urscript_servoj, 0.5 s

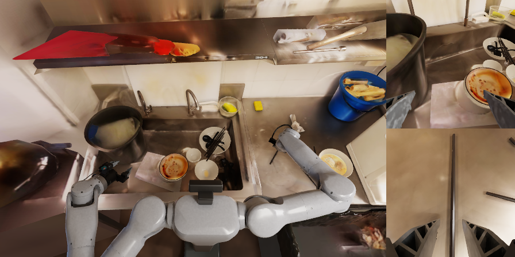R joints -147 13 127 -98 149 25 -54, 430 -449 190, 29 -19 -94, -58 -82 -1, 24. L joints -3 54 6 -127 -63 24 -45, 259 395 334, 76 -34 -56, -40 -92 1, 78. Camera -157 21 1302, 55 3 -83, 1 -100 -3
servoj([-2.5577, 0.2203, 2.2219, -1.7105, 2.6007, 0.4321, -0.9399]) # right
rq_move(176) # right
servoj([-0.0482, 0.9369, 0.0981, -2.2135, -1.1073, 0.4120, -0.7850]) # left
rq_move(0) # left

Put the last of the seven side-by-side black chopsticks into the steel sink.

servoj([-2.6320, 0.2642, 2.2024, -1.6766, 2.5837, 0.3842, -0.8661]) # right
rq_move(188) # right
